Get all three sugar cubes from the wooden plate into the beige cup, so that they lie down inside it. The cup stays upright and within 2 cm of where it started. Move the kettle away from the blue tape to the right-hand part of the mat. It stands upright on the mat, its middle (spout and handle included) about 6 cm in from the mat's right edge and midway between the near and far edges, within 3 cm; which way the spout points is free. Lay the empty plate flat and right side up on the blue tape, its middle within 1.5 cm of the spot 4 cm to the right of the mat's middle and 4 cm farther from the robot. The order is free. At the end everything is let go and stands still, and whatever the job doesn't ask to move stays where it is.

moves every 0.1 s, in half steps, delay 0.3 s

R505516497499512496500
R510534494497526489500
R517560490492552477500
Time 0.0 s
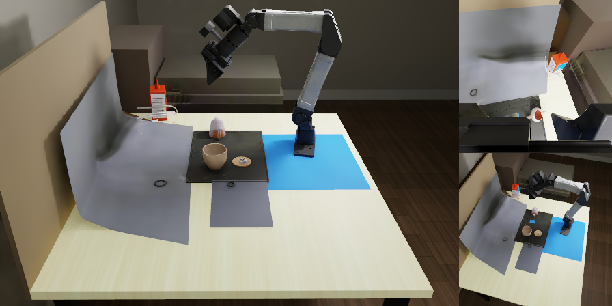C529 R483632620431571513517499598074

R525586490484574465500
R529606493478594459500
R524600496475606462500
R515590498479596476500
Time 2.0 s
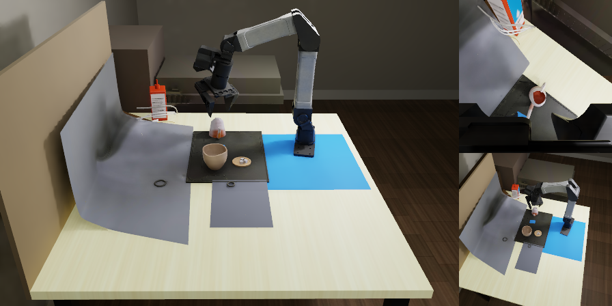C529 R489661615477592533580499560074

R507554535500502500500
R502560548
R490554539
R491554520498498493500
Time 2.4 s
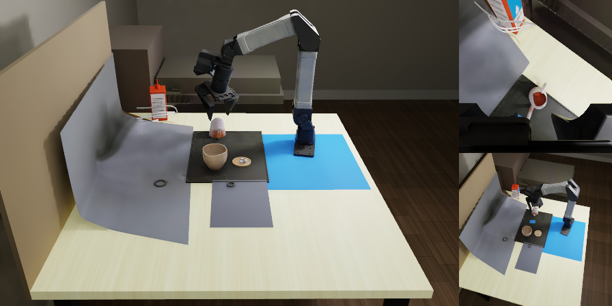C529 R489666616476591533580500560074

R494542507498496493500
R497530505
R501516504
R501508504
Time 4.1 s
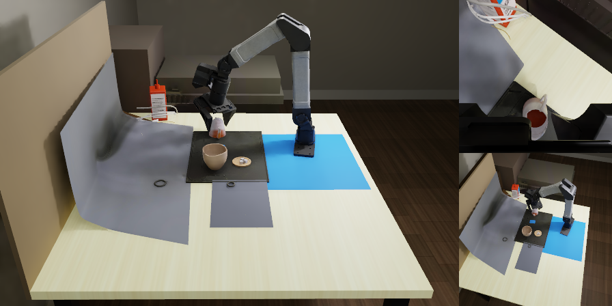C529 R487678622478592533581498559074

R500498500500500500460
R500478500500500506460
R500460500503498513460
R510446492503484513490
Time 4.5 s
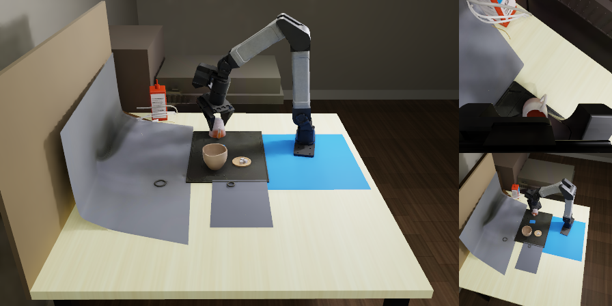C529 R487678622477592533581498559052

R521436485503470511490
R533450476502446501490
R542468468501426490490
R539500469499434487490
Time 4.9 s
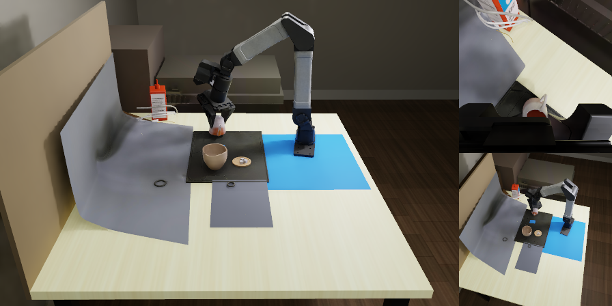C529 R488674621473591533579501561052

R530522473498448491490
R518532480499466498490
R508530486499478502490
R503522490501486504490
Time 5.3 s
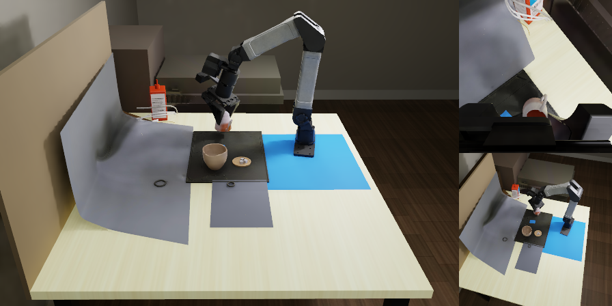C529 R495672618469592523557498582052

R501516490501492504490
R500508492501494502490
R500500494
R502500494
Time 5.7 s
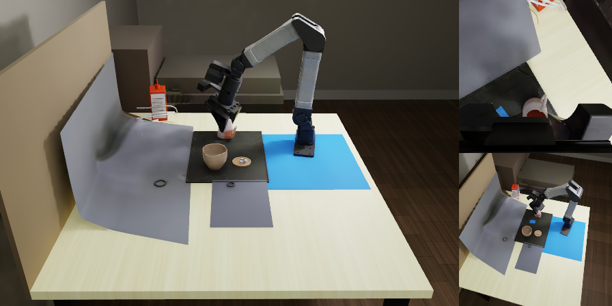C529 R496678617467592521551499586052

R502500494
R502500494
R502500494
R502500494
R502500494
R502498494
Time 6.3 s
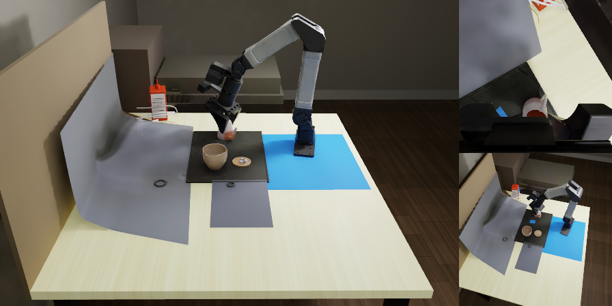C529 R496678617467592521550499586052

R502498494
R501498496
hold
hold
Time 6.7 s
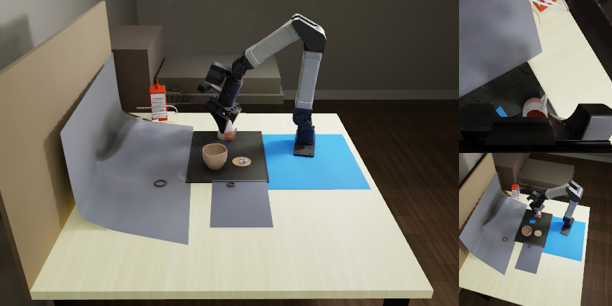C529 R496678617466592521549498587052

R501498498498500501523
R501498498498500501523
R500498500498500501522
R498496501
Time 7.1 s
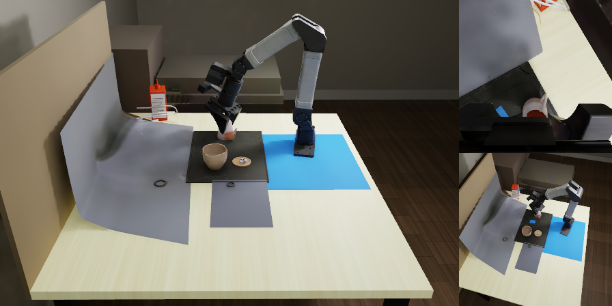C529 R496678617466592521549498587052

R499476502502500509500
R499454502504498516500
R511436488505484520500
R522430473507468520500
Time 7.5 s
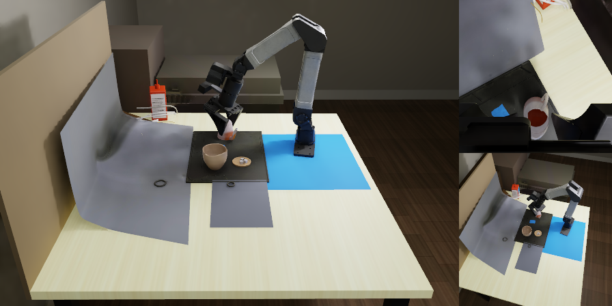C529 R496677616465592519549500587074

R532446448507440512500
R532464434509418504500
R524482424509404496500
R518490418510396492500
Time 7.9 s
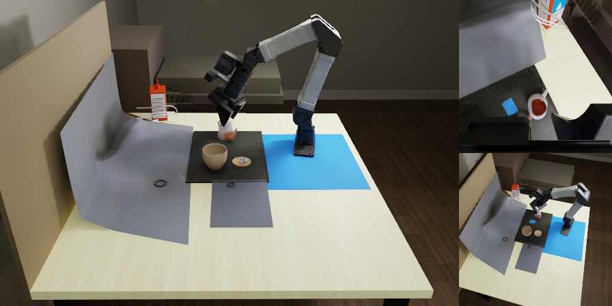C529 R499665612451586516536504593074

R508492413510400494500
R498486413509406498500
R489482425506426502500
R481482437504444501500
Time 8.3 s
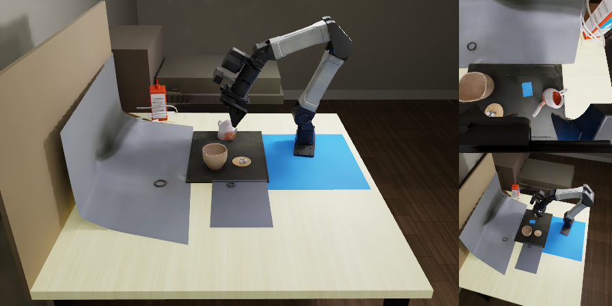C529 R504664601451587496493500600074

R479482463503466503500
R480484482501482502500
R481484495501492504500
R481484495
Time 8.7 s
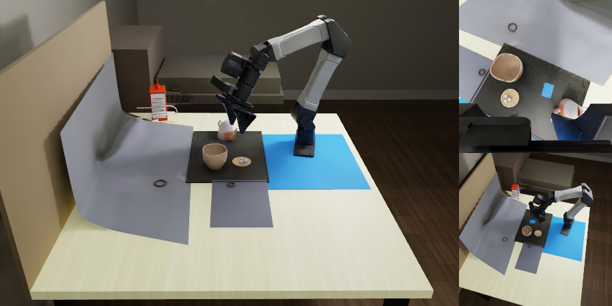C529 R505664589458589479454499589074

R480484497
R480484497
R484486498
R492492498
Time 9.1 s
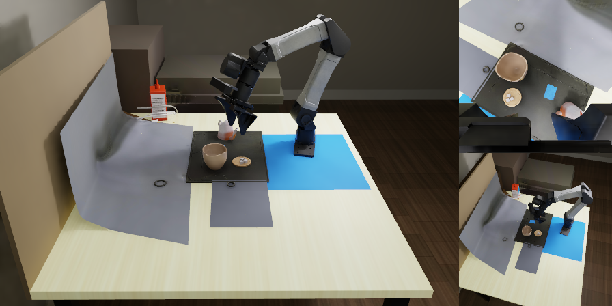C529 R505663588459589478452499588074

hold
hold
hold
R506510479502492499460
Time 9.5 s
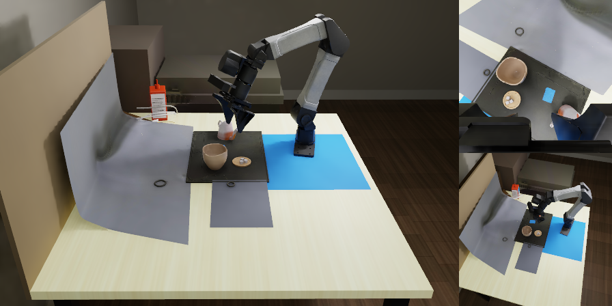C529 R503662588457588478451498587074

R513520458502484499460
R521536429503464497472
R529552413505452495493
R538568419508454492506
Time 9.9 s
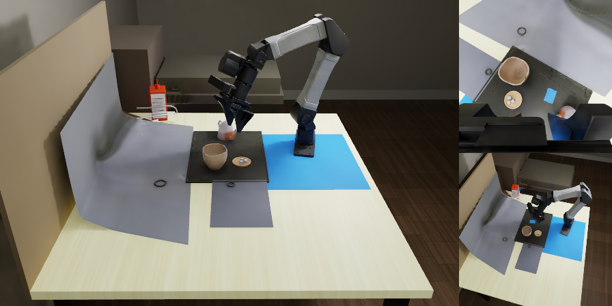C529 R504662584459588476446498584037

R543576433509460490500
R534576465509476490500
R526572488509488490500
R521554506506496491500
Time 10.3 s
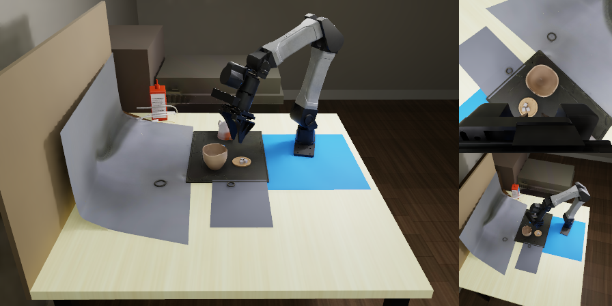C529 R506668568466588467426497567029

R520538511506500493500
R518524511
R516522510
R515524512
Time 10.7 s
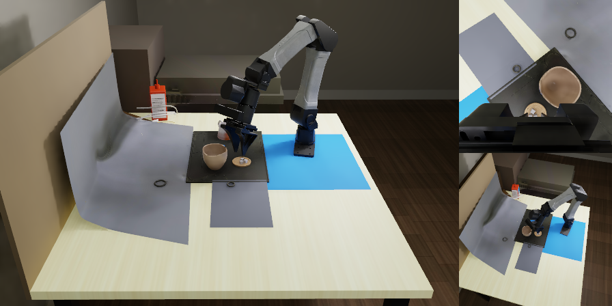C529 R508674565470590467422497563029

R515524514
R513518512
R506510508
R501502504
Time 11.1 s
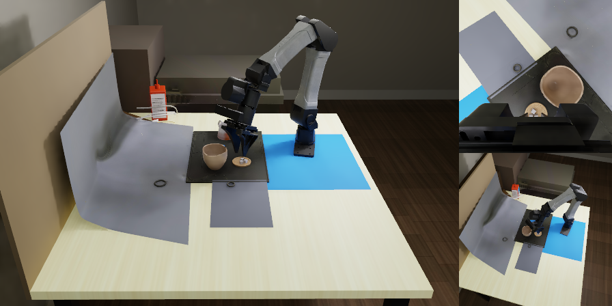C529 R509676566472590467422498562029

hold
hold
hold
R495506497
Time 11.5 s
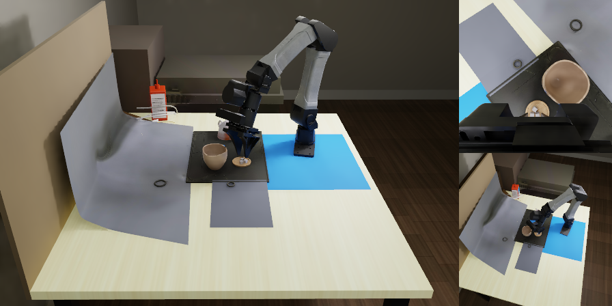C529 R510677566473591468422498562029

R490514491498500499500
R492522492499500496500
R499530496503498490500
R502526499502500492500
R501520498502500494500
R502512499
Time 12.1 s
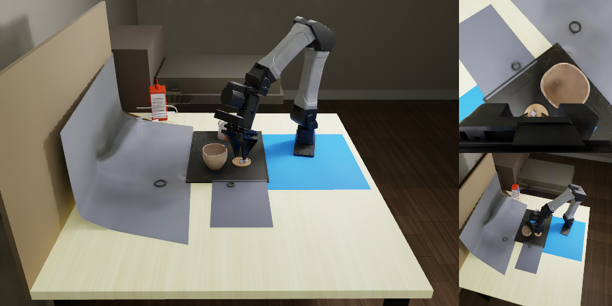C529 R508679565472590468422498563029

R502510499
R502506499
R502506499
R502506499
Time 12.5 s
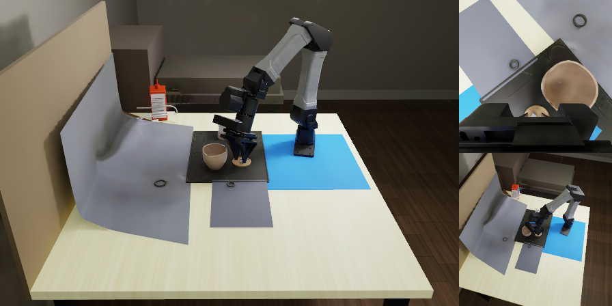C529 R508681565473591469422499563029

R502506499
R502504499
hold
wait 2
R501500498499498498495
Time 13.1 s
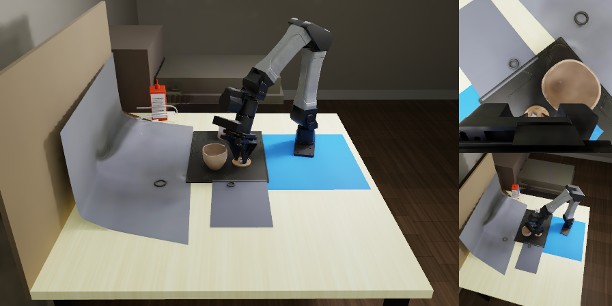C529 R508682566474592469422499563029

R501500498499498498495
R501498498498498499495
R499496498500498500495
R498496499500500500495
R498496499499500502495
R498496499499500502495
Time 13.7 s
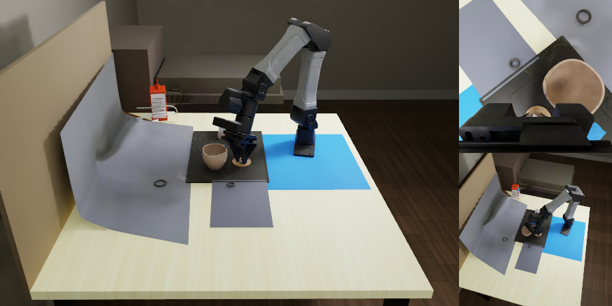C529 R509682565475592469422500562019

R498496499499500502495
R496474499496500507495
R494454498493500513495
R478414496486500521495
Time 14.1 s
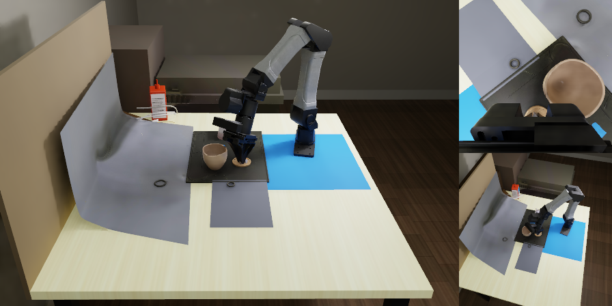C529 R509682565475592469422500562011

R461382492482500528508
R428378483485500527500
R401386476488500524500
R396434477496498509500
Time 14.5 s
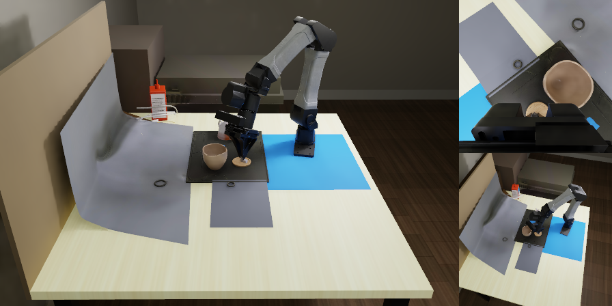C529 R509674566471589466422499562010

R402482478505498495500
R429534487510498484500
R449558491511498482500
R469560498508500486500
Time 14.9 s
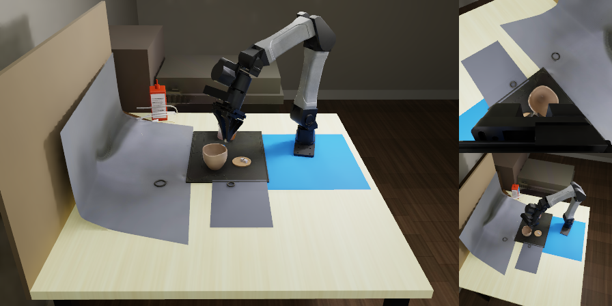C529 R493661561466586462422496562010

R479552501506500491500
R482534499
R482526499500500500500
R489518503
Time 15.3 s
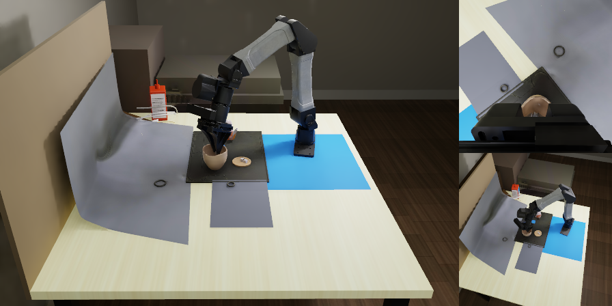C529 R489671560476591468421501562010

R494514507
R492508506
R492506506
R493506504
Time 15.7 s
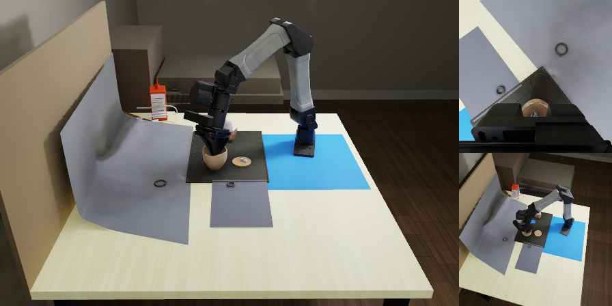C529 R488675559477592468421501561010

R493506504
R495506505
R497506503
hold
hold
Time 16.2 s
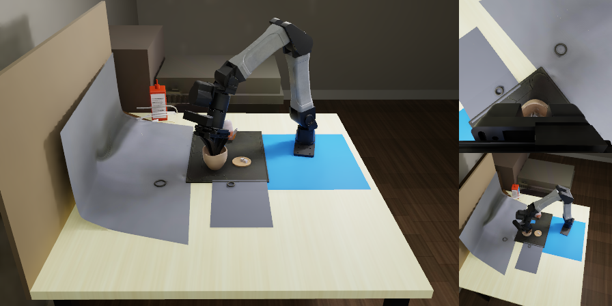C529 R487675560476592468421501561010

hold
hold
R500500500500500500514
R500500500500500500512
R502482501498502506505
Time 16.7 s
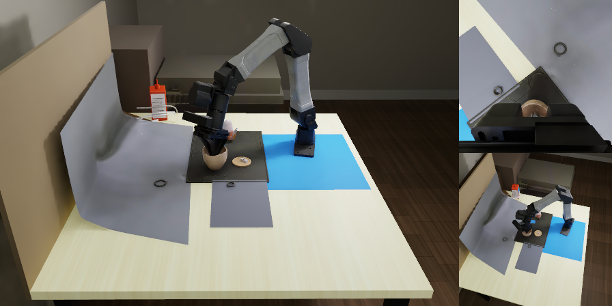C529 R487675560476592468421501562010

R502464501495504511500
R513440507492520516500
R521416514488536522500
R534420521488566515500
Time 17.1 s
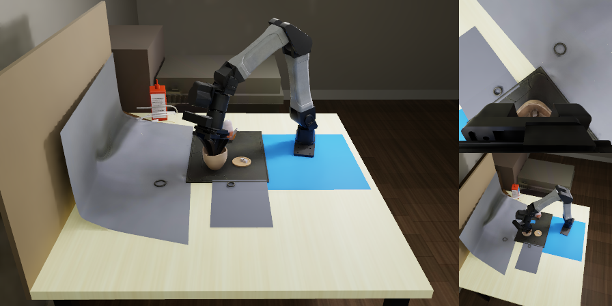C529 R487675560476592468421501562020

R545438524491588504500
R560474524492606490500
R569498520491616479500
R570514516490622475500
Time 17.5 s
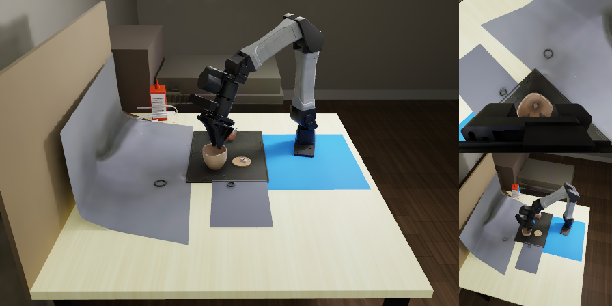C529 R490664562461587469438500578020

R565520513490626475500
R564524509490624477500
R563530504491622479500
R555536502492606481500
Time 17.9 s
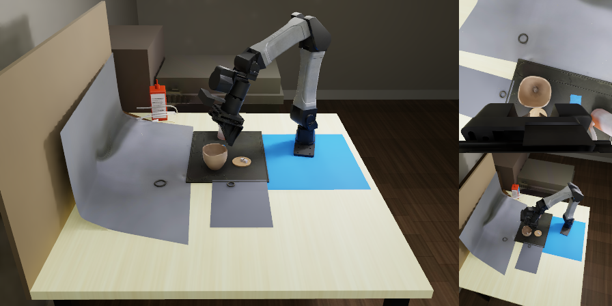C529 R502666565465593490489506599020

R546538500493590486500
R531538500498564491500
R526540503502544494500
R518528503503526497500
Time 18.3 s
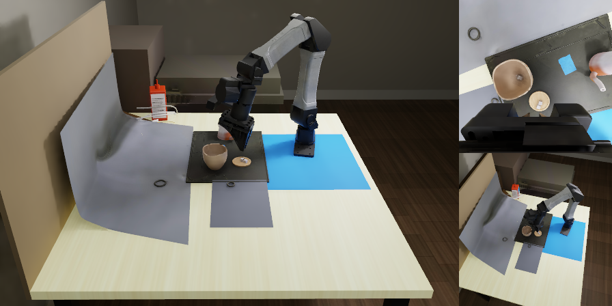C529 R511671565476597504541507591020

R510514503502514501500
R502504499501508502500
R504502501
R506502502
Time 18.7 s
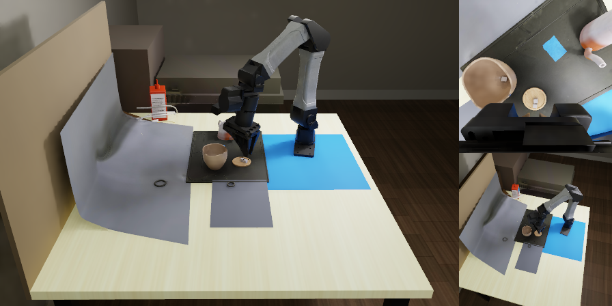C529 R513676566481598507556505583020

R506502502
R504500501
hold
hold
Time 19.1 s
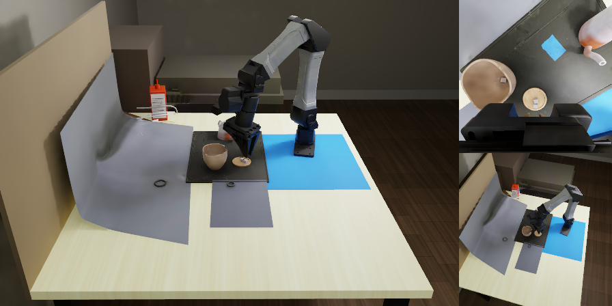C529 R514676566481598508558505581020

hold
hold
R495506505504500501500
R490516508508502502500
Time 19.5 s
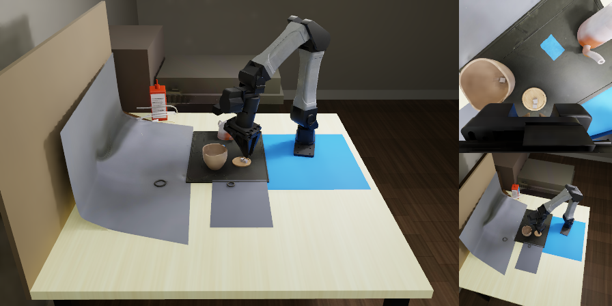C529 R514677566480598509558505581020

R488524507510502501500
R492530506511502497500
R497530505508502494500
R498524501505502495500
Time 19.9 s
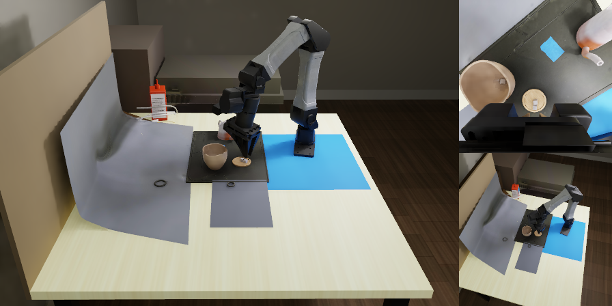C529 R513677566479597510559504581020

R498516501
R499512502
R500510500
R500510500
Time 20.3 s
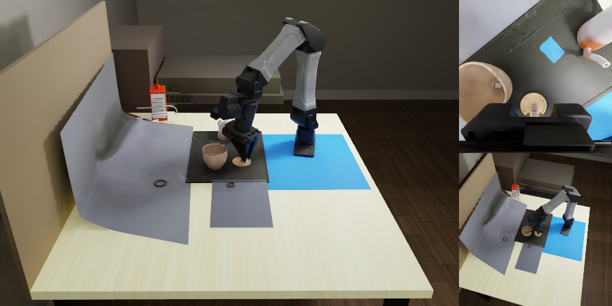C529 R512681567481597514560500580020

R500508500
R500508500
R500506500
hold
hold
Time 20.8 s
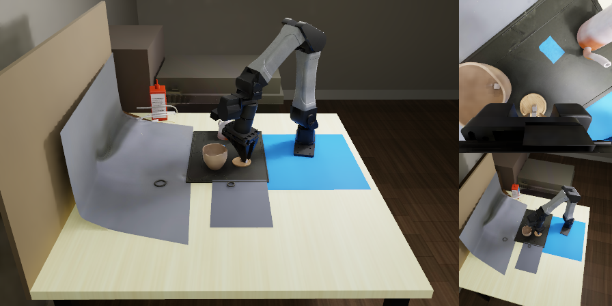C529 R512681567481597515560499580020

hold
hold
R498500499500498500495
R498500499500500500495
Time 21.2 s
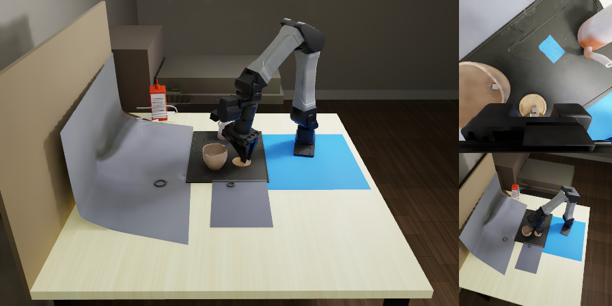C529 R512682567482597515560499580020

R500498500500500500495
R500498500500498500495
R500498500500500500495
R500498500500500500495
R496476499497500505495
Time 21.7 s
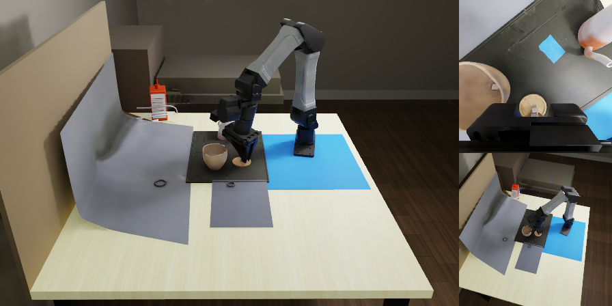C529 R512682567482597515560499580007

R494456498491498512495
R472418495487500519495
R450388493485498525495
R408384486488498522508
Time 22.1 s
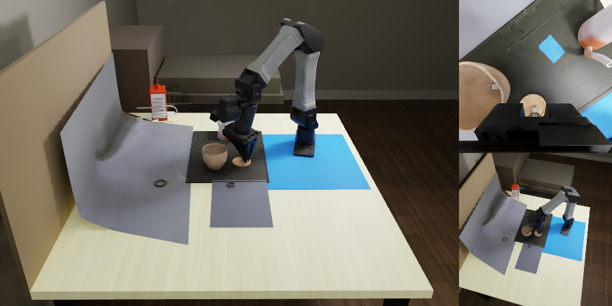C529 R512681567481597515560499580007

R374388485491500520500
R378428484497500510500
R399472484505498495500
R439522482508496484500
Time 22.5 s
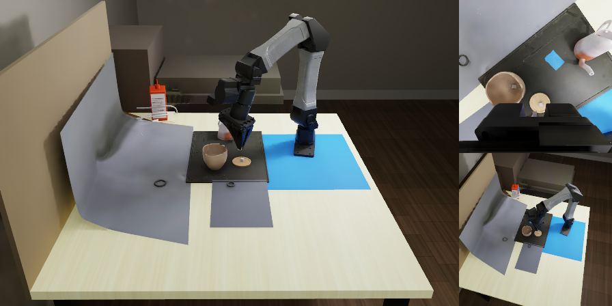C529 R501665565470595509559511580007

R459548477509498482500
R481552485508500486500
R489546487504500491500
R488528491
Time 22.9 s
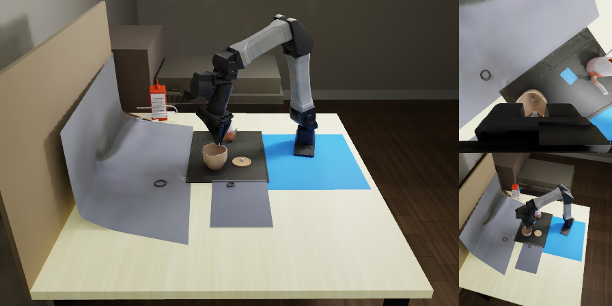C529 R489665562475596513559505581007

R488522491498502499500
R495514495
R499510498
R499504498
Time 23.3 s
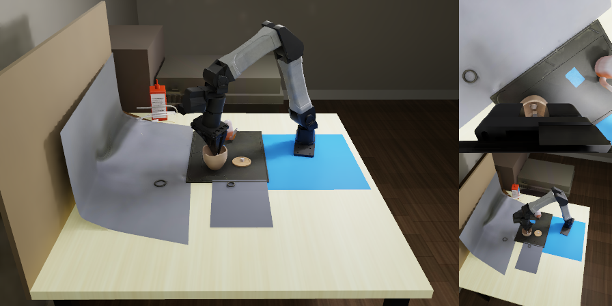C529 R488673561481597516559498581007

R499504496
R499504496
R499504498
R499504498
hold
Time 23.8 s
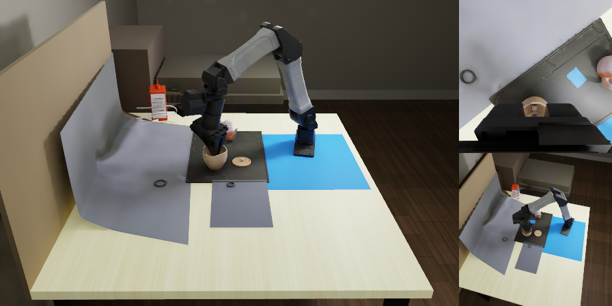C529 R487675561482597516559498581007

hold
hold
hold
hold
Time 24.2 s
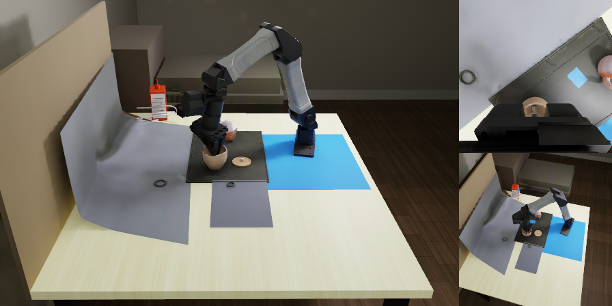C529 R487675561482597516560497580007

R501498498500500500515
R501498498499498502515
R500482500496498507508
R500466500495498511500
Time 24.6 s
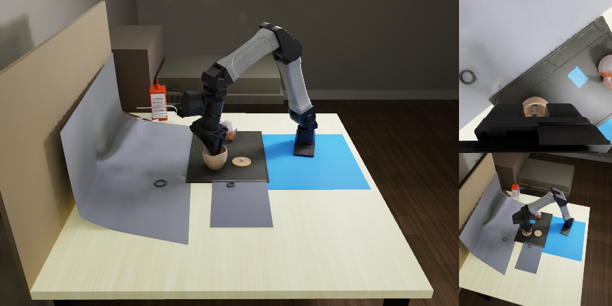C529 R487675560482597516560498580011

R515440506491496518500
R524412510487492527500
R557414519488484528500
R584434528493474525500
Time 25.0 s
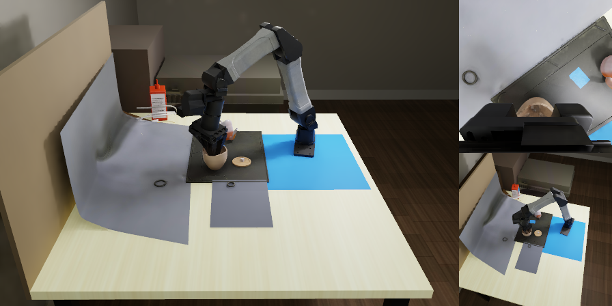C529 R487674560479597514560501580022

R605490534503470511500
R604532536510470501500
R583558530514476493500
R563566527515482491500
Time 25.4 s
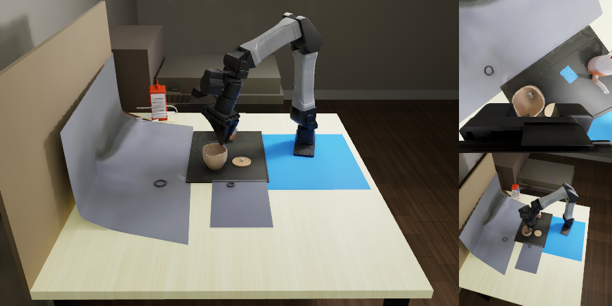C529 R498663563465594505552514584022

R537552518512488495500
R523540514509490498500
R510522511506494502500
R510512511506494500500
